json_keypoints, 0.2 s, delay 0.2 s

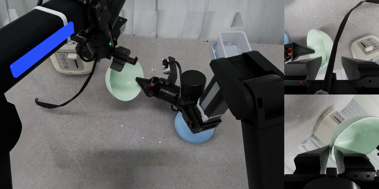R 447 -16 117, 59 79 -20, -44 51 74, 9. L 427 73 227, 28 -4 -96, 42 90 8, 47. Camera -5 1 748, 54 -3 -84, -3 -100 2
{"right": {"points": [377.0, -110.4, 141.0, 453.6, -23.5, 106.5, 441.0, -8.7, 127.7]}, "left": {"points": [393.9, 78.0, 342.2, 441.1, 102.8, 229.6, 413.2, 42.5, 224.3]}}

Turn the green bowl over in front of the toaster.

{"right": {"points": [377.0, -110.4, 141.0, 451.7, -21.2, 109.7, 442.9, -11.0, 124.5]}, "left": {"points": [406.8, 72.2, 297.0, 453.5, 100.3, 184.8, 425.6, 38.4, 178.4]}}
